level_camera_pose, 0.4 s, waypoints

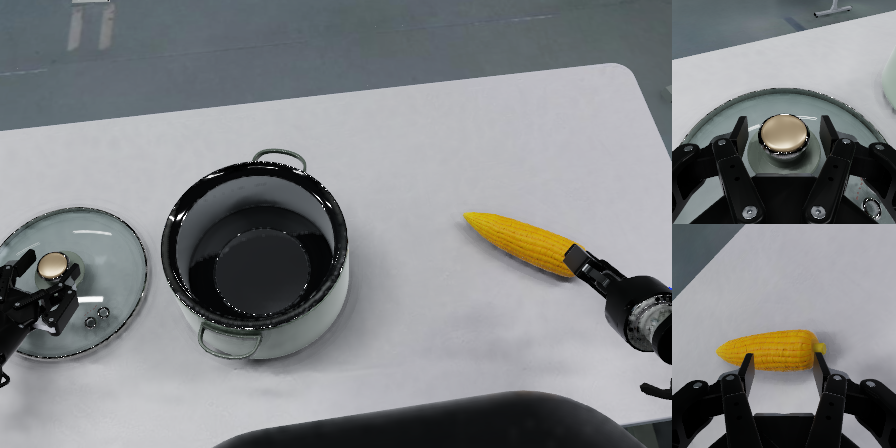R 332 815 359, -11 67 74, 81 49 -32, 55. L -387 852 374, 30 37 88, 95 0 -32, 66. Camera 911, 0 89 45, 100 0 0
R583704340489567574581549468055 L403713343530537588595500468066

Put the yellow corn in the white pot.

R583701342479570569594534493062
